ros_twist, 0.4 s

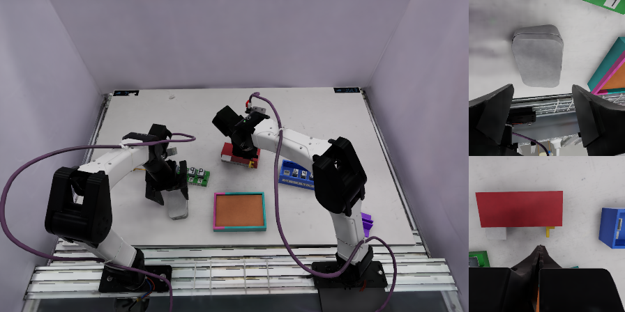R 363 -29 112, 55 -16 -82, -28 -96 -1, 0. L 230 209 66, 0 -17 -98, 12 -98 17, 79. Camera -172 7 881, 56 1 -83, -2 -100 -2

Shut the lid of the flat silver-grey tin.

right_twist: {linear: {x: 0.000, y: 0.000, z: 0.000}, angular: {x: 0.00, y: 0.00, z: 0.00}}
right_gripper: {position: 0.000}
left_twist: {linear: {x: -0.001, y: 0.001, z: -0.001}, angular: {x: 0.01, y: 0.00, z: 0.00}}
left_gripper: {position: 0.080}
